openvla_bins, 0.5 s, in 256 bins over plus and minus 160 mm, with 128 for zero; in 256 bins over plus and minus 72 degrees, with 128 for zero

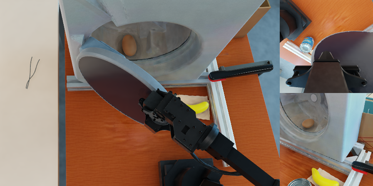R 39 55 586, -1 21 98, -78 -62 12, 0. Camera 817, 14 -34 -93

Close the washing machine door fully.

166 75 153 141 121 103 0
